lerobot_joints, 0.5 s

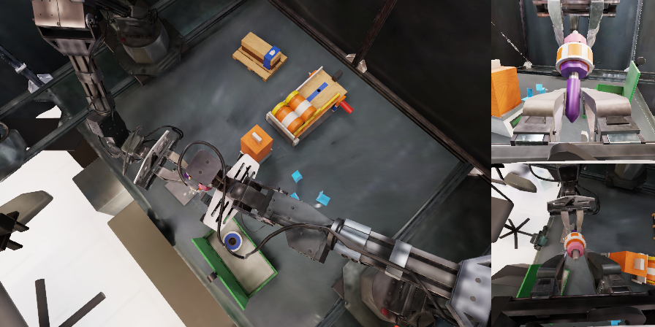R joints 20 -2 26 -4 22 7, -153 -25 176, -20 64 -74, 96 28 -1, 30. L joints -46 34 32 114 85 -158, -170 32 116, 32 -94 10, -95 -33 0, 14. Camera -187 -190 793, 19 22 -96, 74 -67 -1
{"right_j1.pos": 20.0, "right_j2.pos": -2.3, "right_j3.pos": 26.4, "right_j4.pos": -4.3, "right_j5.pos": 22.2, "right_j6.pos": 7.3, "right_grip.pos": 44, "left_j1.pos": -46.3, "left_j2.pos": 34.1, "left_j3.pos": 32.4, "left_j4.pos": 114.3, "left_j5.pos": 85.1, "left_j6.pos": -157.8, "left_grip.pos": 21}

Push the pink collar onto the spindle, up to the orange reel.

{"right_j1.pos": 19.7, "right_j2.pos": -0.7, "right_j3.pos": 26.0, "right_j4.pos": -4.3, "right_j5.pos": 20.9, "right_j6.pos": 7.5, "right_grip.pos": 0, "left_j1.pos": -46.2, "left_j2.pos": 34.3, "left_j3.pos": 32.3, "left_j4.pos": 114.2, "left_j5.pos": 85.3, "left_j6.pos": -157.8, "left_grip.pos": 0}
